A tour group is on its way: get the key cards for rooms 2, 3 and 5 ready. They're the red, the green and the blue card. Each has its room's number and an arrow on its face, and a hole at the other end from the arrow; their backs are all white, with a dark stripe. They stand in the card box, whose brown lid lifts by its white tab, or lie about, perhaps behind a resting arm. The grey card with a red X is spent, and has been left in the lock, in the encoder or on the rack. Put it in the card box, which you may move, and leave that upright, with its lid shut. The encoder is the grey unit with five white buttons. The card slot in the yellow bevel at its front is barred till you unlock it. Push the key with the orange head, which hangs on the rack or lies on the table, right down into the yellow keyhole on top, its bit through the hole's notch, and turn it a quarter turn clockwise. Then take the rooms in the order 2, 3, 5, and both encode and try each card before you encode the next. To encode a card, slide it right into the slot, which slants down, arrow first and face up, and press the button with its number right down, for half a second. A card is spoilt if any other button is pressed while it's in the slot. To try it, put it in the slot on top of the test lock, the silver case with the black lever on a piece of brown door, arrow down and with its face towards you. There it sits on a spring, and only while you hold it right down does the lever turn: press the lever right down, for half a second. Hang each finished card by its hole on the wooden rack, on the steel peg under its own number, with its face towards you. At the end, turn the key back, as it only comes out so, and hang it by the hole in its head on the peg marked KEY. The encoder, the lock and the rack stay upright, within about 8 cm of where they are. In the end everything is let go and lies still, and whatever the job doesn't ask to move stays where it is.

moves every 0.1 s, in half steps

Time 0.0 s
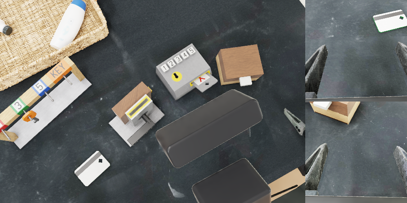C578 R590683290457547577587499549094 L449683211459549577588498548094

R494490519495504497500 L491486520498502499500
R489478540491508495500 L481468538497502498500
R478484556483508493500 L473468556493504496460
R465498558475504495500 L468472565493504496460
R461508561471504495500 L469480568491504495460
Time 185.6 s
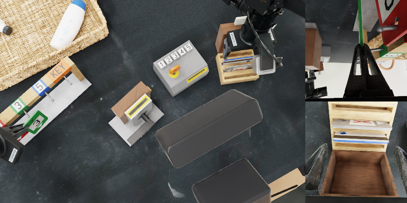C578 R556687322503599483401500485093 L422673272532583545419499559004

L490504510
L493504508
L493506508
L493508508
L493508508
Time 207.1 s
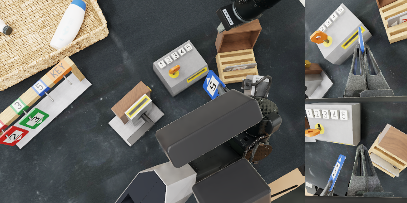C578 R537670332463593495581535547000 L537675297479555581591541495004

L508510498489518533497
L506508497489518533497
L506510497489518533497
L508510498489518533497
L507512499490518531497
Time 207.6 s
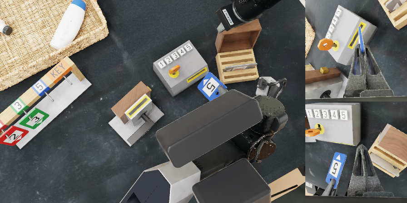C578 R537670332463593495581535547000 L538678297476557579573565476004

L507512499489518533497
L504514500489516533497
L505514503489516533497
L504516505489518533497
L504516505489518533497
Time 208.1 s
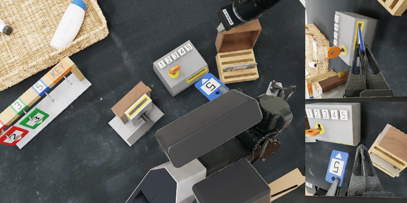C578 R537670332463593495581535547000 L539680297472556578545579459004

L502512505490512526497
L501510507493508521497
L502506505496506511497
L501506503
hold
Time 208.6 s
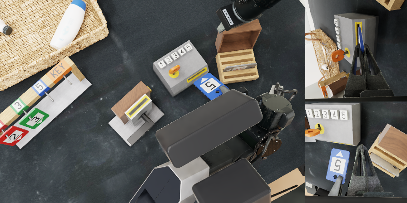C578 R537670332463593495581535547000 L539682298469556577532582453004

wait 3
L494504506
L492508509499500502497
L491510511
L493512508
L496510507
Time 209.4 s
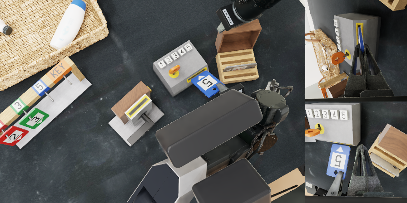C578 R537670332463593495581535547000 L538683300469556577532582453004

L495508509
L494510506
L494510506
L493510508
L492510509
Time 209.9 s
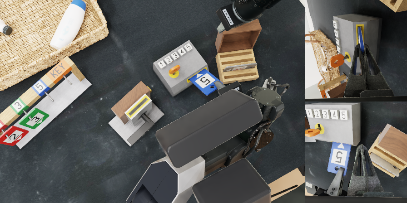C578 R537670332463593495581535547000 L537685302469556577532582452004

L494506506
L495506504
L495506504
L495506504
L495506504
L495506504
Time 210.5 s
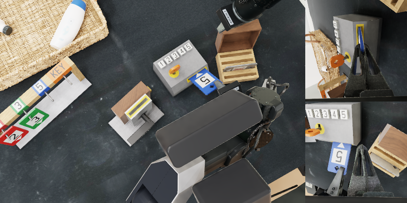C578 R537670332463593495581535547000 L536685302469556577532582453004

L496506503
hold
L506496494
L503496495
L503496495
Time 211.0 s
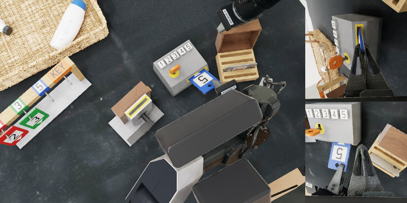C578 R537670332463593495581535547000 L536686303469556576532582453004

L502496497
hold
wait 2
R480512498502500497500 L498504508
R463524496504500493500 L493508517500496500497
R443538491503498490500 L488512518
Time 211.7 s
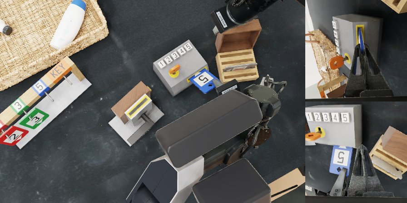C578 R533672331466594497583531547000 L535686304468556576532582453004

R441544490504500489500 L487518516
R444542489503498490500 L488518514
R463530493501498494500 L491512511497500501497
R471524495500500496500 L491512511
R473522494503500495500 L490512513
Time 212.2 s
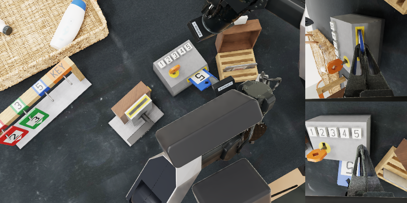C578 R524679330473596500585524547000 L534688306468557576532582452004

R474520493 L490514513
R478518495502500497500 L491512511
R483514497 L492510509
R488508498 L491512511
R496504500 L491512516
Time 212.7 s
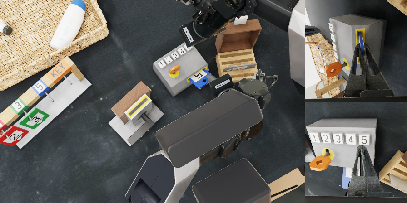C578 R520682329475597501585522548000 L533690308468557576532582452004

L490514517501500498497
L492512514
L491510511
L493506508
L497506505
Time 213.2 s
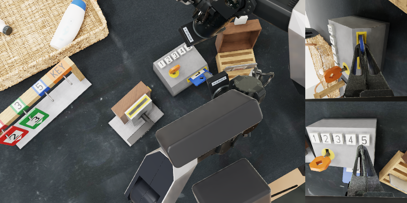C578 R520682329475597501585522548000 L531691310468557576533582452004

L498504503
L498504503
L497502505
L497502505
L498504503
L497504501
L497504501
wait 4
R506514497497500496500
R512524495496500495500
R515526494496500495500
R506520501
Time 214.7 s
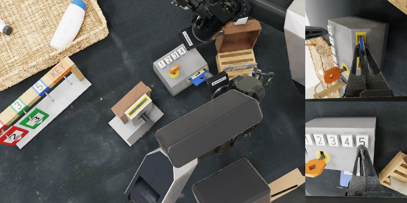C578 R521687328477597499586520547000 L531691310468557576533582453004

R500512504501500503500
R497508505
R501510503501500503500
R499510506
R500510504502500501500
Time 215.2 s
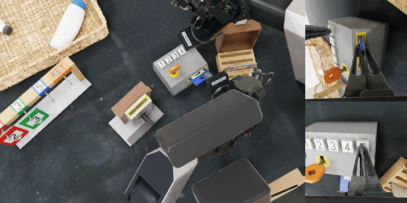C578 R520689329474597500585523548000 L531691310468557576533582453004

R502514505
R503514502
R503510502
R503510502
R503510502
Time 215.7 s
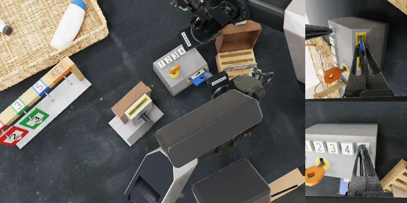C578 R519689329473596501585523548000 L531691310468557576533582453004

R503510502
R503510502
R503510502
R503510502
R503510502
R503508502
R503508502
R503510499
R503510499
R503510502
R503508502
